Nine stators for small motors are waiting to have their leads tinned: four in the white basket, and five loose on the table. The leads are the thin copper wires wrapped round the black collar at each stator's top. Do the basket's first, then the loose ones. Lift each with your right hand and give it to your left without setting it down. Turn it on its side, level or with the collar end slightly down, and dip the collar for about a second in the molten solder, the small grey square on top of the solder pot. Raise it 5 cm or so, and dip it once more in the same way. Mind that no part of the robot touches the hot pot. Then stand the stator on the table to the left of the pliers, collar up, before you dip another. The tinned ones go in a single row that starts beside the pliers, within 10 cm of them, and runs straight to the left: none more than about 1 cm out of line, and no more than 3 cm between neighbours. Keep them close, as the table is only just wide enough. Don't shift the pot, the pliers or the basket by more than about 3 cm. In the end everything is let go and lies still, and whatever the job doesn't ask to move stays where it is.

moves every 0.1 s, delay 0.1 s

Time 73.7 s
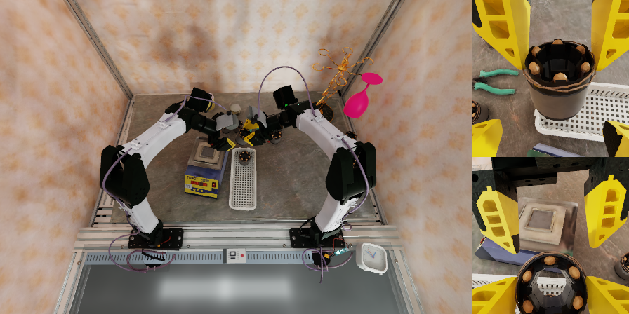C561 R509662363414551497499503600050 L500667363576564506505504400077

L530512503496503501500
L523508505497501501500
L513505502
L504500502
L502498503
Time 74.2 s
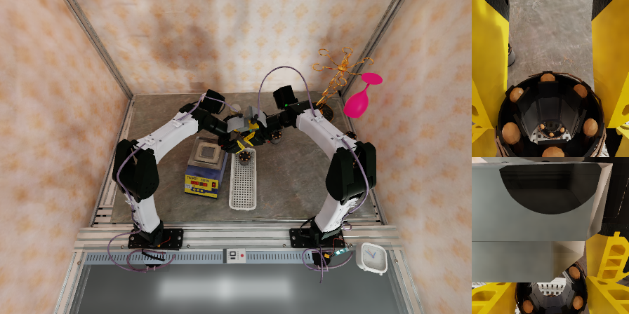C561 R509662363414551497499503600050 L508671362576565500500499400077

L502498503
L502499503
L502500502500499500460
L501501501500499501460
L501502501501500501460
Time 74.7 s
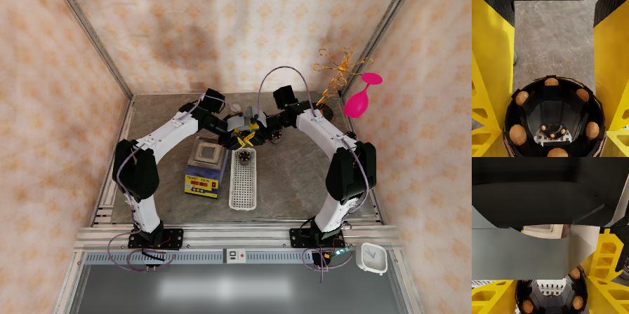C561 R509662363414551497499503600050 L508670363576565500501499400053

L501502501501500501460
L501502501501500501460
L501502501501500501460
L500502501
L500502501
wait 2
R499500499500500500515
